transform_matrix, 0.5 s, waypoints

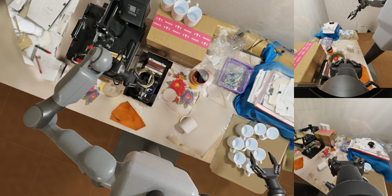R 289 -452 359, 74 32 -59, 38 -92 -3, 89. L 384 204 345, -3 -69 -72, -100 4 0, 15. Camera 284 145 1331, 5 2 -100, 37 -93 0
right matrix: 0.559 0.379 0.737 0.289 0.206 -0.925 0.320 -0.452 0.803 -0.027 -0.595 0.359; gripper: 0.089
left matrix: -0.032 -0.999 -0.027 0.384 -0.719 0.042 -0.694 0.204 0.695 -0.002 -0.719 0.345; gripper: 0.015

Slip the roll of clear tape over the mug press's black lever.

left matrix: -0.037 -0.999 -0.023 0.371 -0.717 0.043 -0.695 0.203 0.696 -0.009 -0.718 0.279; gripper: 0.000
